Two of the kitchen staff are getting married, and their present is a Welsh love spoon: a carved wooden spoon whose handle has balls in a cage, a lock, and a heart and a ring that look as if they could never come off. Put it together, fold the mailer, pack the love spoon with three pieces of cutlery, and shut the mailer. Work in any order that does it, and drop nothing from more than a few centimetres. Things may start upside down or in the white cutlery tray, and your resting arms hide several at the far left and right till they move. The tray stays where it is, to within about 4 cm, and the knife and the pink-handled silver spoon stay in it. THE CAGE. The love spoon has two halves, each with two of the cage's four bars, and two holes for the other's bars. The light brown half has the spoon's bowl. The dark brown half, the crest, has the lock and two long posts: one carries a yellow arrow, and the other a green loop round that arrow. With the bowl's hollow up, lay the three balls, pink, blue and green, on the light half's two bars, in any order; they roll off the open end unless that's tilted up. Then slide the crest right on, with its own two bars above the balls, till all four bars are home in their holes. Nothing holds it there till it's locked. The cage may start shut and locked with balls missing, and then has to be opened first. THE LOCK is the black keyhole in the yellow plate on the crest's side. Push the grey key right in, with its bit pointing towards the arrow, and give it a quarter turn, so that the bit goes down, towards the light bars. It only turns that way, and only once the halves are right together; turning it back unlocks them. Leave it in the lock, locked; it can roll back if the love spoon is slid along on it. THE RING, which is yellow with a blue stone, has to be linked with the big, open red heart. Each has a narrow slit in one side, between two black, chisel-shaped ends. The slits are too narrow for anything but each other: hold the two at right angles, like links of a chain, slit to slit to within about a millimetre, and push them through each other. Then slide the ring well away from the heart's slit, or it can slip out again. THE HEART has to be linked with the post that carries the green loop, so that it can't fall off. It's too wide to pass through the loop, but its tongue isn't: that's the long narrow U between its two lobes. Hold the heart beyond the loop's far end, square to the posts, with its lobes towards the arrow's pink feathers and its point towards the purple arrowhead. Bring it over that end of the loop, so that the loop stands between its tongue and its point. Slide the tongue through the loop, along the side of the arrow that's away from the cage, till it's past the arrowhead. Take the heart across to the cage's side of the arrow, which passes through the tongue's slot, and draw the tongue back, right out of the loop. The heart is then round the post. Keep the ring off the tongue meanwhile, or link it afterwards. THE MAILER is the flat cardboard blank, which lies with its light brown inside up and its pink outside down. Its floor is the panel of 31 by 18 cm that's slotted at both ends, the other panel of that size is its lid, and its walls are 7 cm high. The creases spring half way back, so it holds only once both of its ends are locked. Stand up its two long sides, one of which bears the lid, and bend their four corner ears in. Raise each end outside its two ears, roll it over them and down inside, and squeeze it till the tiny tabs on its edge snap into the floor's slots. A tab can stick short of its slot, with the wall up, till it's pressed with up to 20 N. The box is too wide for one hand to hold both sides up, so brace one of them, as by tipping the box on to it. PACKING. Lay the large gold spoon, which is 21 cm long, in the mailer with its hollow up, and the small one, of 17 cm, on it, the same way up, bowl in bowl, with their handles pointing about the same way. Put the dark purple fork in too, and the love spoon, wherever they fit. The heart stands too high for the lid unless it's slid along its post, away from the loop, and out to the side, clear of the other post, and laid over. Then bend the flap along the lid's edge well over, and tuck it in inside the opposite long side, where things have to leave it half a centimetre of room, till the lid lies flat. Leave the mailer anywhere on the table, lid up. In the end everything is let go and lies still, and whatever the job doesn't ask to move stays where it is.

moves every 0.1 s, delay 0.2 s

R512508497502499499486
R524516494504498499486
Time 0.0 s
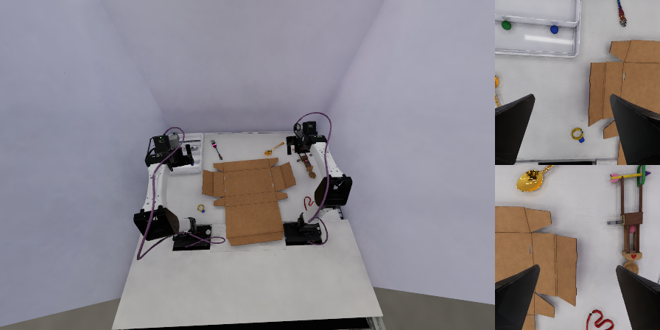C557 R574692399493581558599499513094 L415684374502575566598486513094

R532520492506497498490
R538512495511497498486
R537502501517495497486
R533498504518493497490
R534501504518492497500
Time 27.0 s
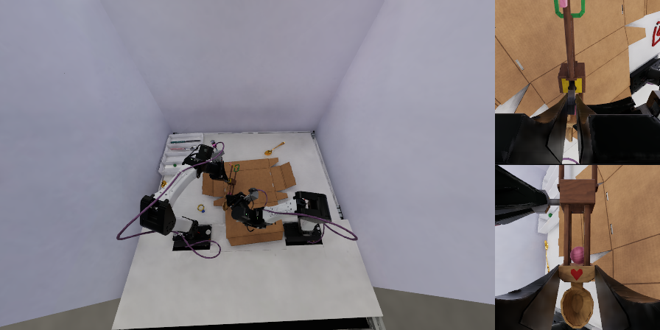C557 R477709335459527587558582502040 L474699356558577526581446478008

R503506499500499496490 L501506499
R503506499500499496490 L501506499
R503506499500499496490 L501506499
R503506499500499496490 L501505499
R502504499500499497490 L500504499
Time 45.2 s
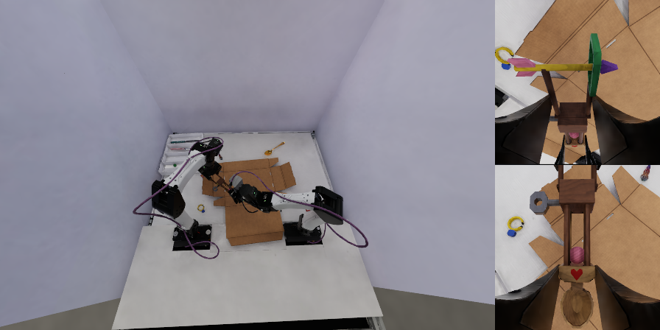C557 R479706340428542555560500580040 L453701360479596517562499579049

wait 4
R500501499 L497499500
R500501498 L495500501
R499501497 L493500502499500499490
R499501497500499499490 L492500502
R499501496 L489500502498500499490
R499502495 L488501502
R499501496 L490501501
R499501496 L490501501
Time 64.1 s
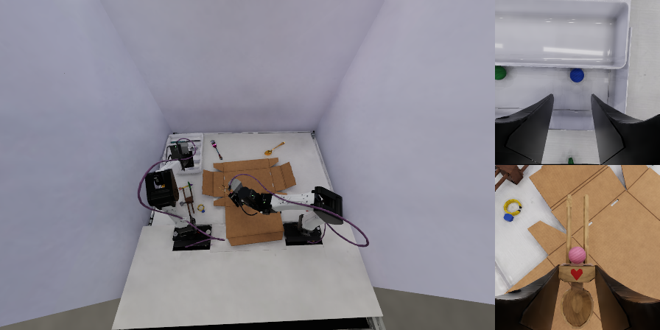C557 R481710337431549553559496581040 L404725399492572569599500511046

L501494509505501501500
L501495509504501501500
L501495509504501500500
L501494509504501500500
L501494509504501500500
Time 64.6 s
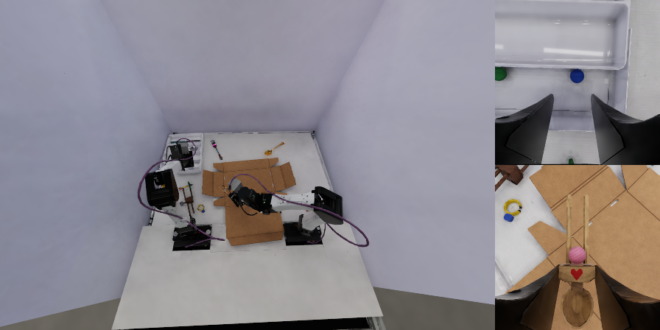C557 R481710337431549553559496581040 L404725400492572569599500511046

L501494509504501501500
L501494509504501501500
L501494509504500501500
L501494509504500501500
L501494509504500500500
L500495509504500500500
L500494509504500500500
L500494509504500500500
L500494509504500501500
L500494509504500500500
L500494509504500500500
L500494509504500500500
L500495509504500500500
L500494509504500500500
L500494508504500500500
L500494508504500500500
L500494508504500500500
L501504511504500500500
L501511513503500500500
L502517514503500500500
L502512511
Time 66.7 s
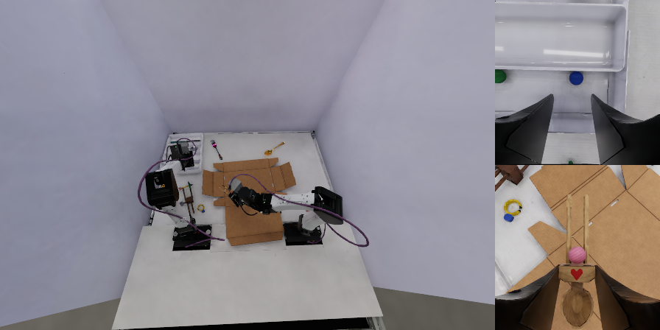C557 R481710337431549553559496581040 L404726401492571570599500511046

L502507512504500500500
L501503513505500501500
L501504513505500501500
L501505511504500501500
L501502509503499500500
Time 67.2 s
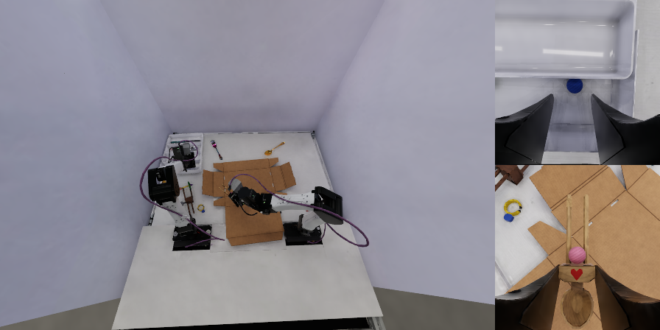C557 R481710337431549553559496581040 L405732403493572569600500510046

L500502509503499500500
L500503510503499500500
L500504511504499501500
L500501510504499501500
L500497510504499501500
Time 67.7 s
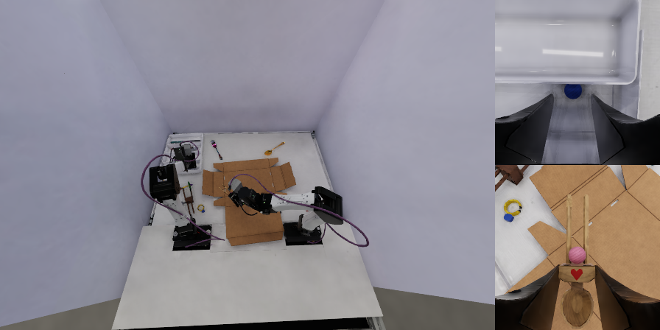C557 R481710337431549553559496581040 L405735404493572569600500510046

L499495508504499501500
L499496507503499500500
L499496507503499500500
L499496507503499500500
L499496507503499500500
L499496507503499500500
L499496507503499500500
L499496507503499500500
L499496506503499500500
L499496505
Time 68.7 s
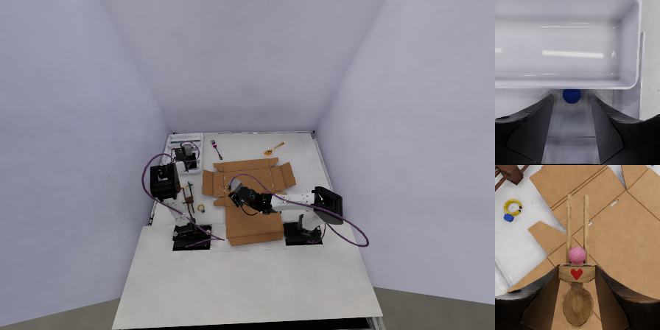C557 R481710337431549553559496581040 L405736405493571570600500509046

L499496504
L499497503
L500497502
L500498502
L500498501
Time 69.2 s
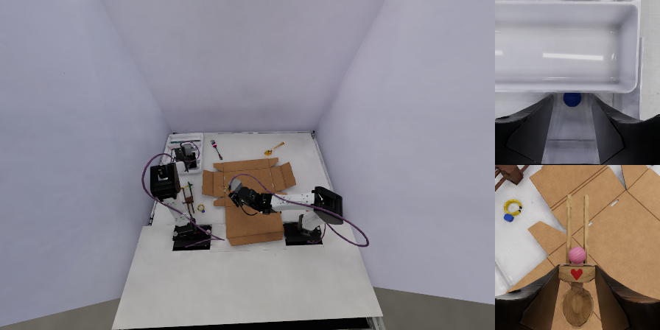C557 R481710337431549553559496581040 L405736406493570571600500509046

L500498501
hold
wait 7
L500499501500500501460
L500499501500500501460
L500499501500500500466
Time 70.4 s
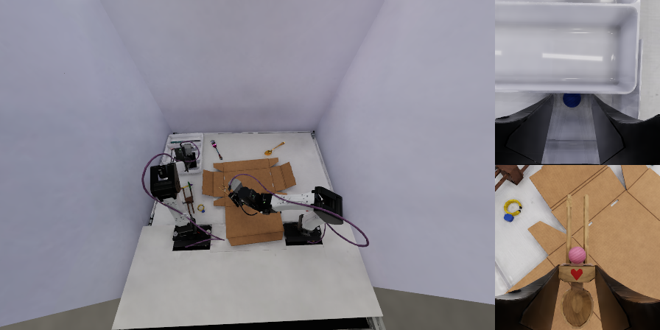C557 R481710337431549553559496581040 L405736406493570572600500510040

L499499501500500500480
L499499501500500500480
L499499501500500500480
L499499501
hold
L499499501
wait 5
L499499501
hold
hold
hold
hold
L499499501500500500504
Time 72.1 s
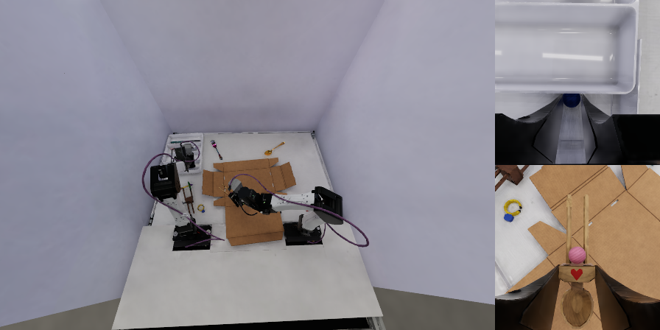C557 R481710337431549553559496581040 L405736406493570571600500510021

hold
hold
hold
hold
L500499501501500501514
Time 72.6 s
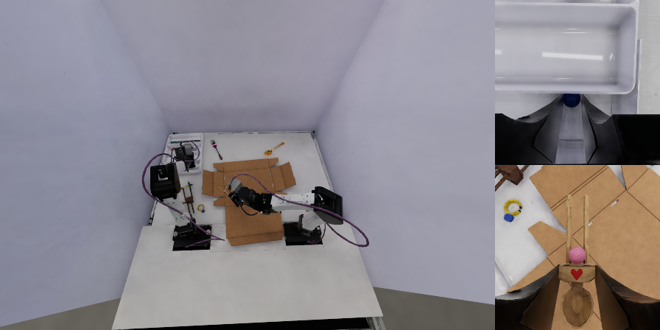C557 R481710337431549553559496581040 L405736406493570571600500510021

L500499501501500501508
L500499501501500500505
hold
hold
hold
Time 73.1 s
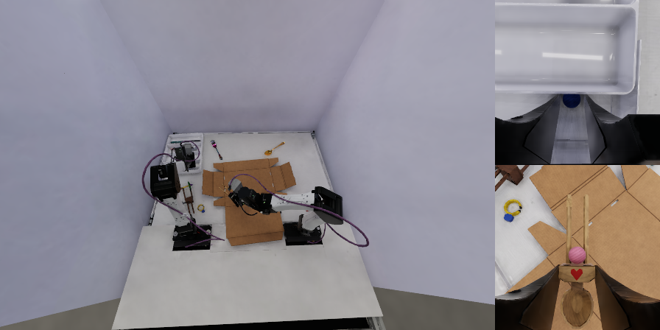C557 R481710337431549553559496581040 L405735406493570571600500510028

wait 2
L500488494
L501476488
L502464482500500500517
L503454478500500500517
L503465480499500500513
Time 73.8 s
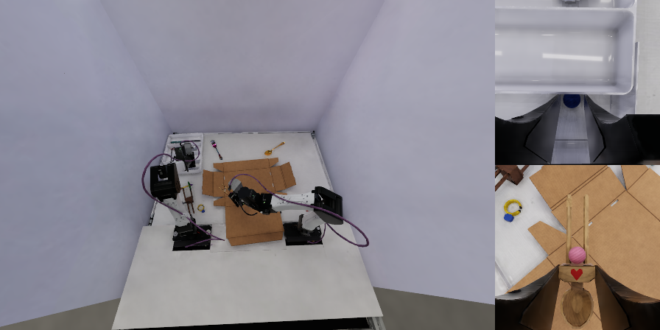C557 R481710337431549553559496581040 L405733406493569572600500510030

L502484482496500500500
L502501485494500499500
L501507487494500499500
L501504490496500500500
L500502491497500500500
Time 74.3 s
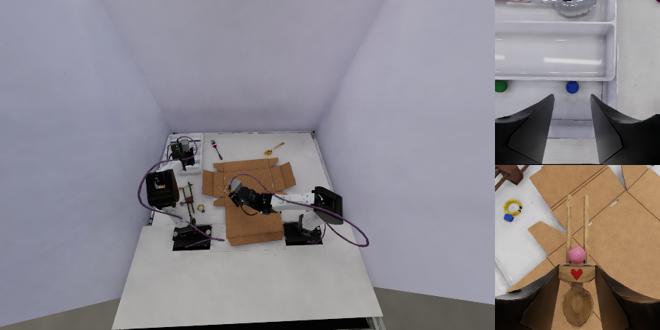C557 R481710337431549553559496581040 L406722403493567574600500510044

L500502492497500500500
L501502492497500500500
L501502492497500500500
L501502492497500500500
L501502492497500500500
L501502492497500500500
L501502492
L501501493
L500501493
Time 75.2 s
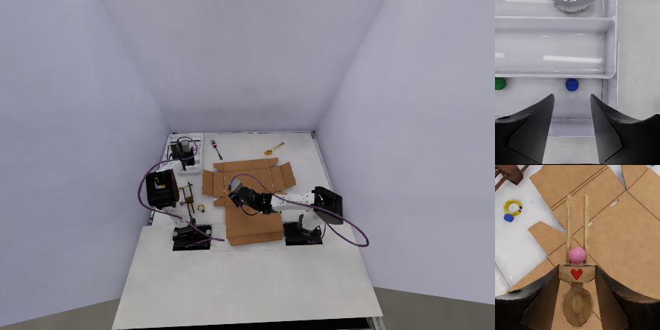C557 R481710337431549553559496581040 L406723403493568573600500510044

L500501494
L501501494
L501501494
L501501494
L500501494
L501501494
L501500494
L501500495
L500500495
L500499495
L499494492
L499488490
L499491492
L498495495
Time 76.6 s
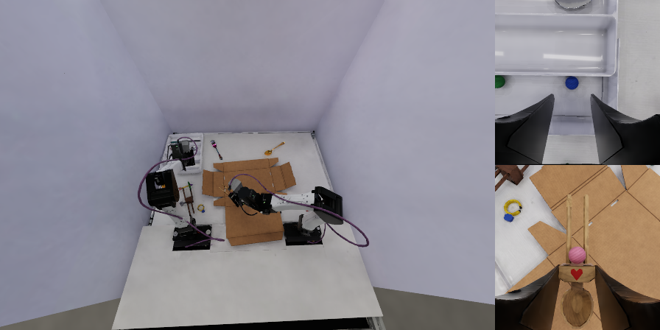C557 R481710337431549553559496581040 L406723402493569572600500510044

L497502498
L497507499
L497509500
L497511501
L497511501
L497510500
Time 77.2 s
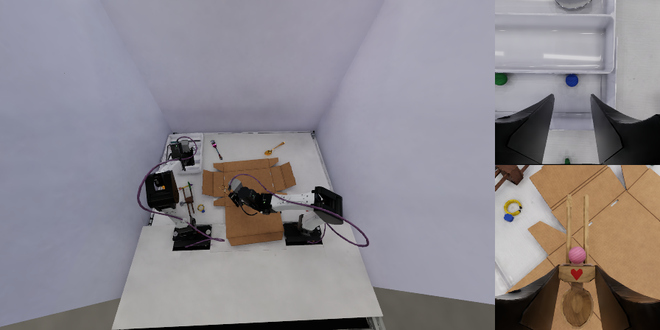C557 R481710337431549553559496581040 L406721401493569572600500510044

L497508500
L497507500
L497507499
L497507499
L497507499
L497507499
L497507499
L497507499
L497507499
L498506498
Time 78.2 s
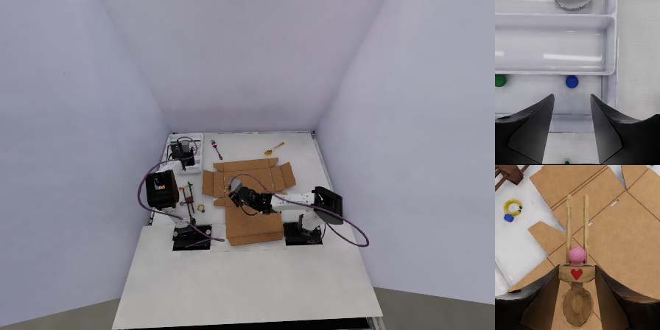C557 R481710337431549553559496581040 L406722402493569572600500510044

L499505497
L500504497
L500504497
L500504497
L500504497
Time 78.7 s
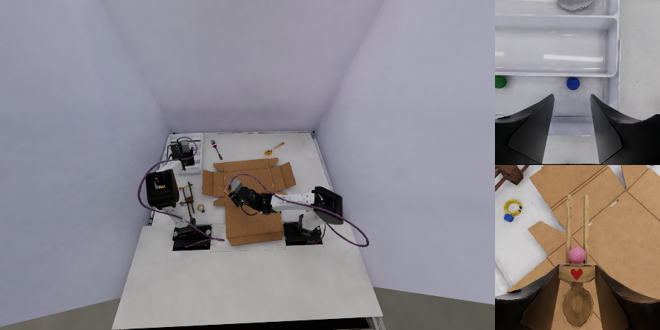C557 R481710337431549553559496581040 L405723402492569572599500510044

L500504496
L500504497
L500504496
L500504496
L500504496
L500504496
L500504496
L500504497
L500503498
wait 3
L499510504
L499517507
L498522509
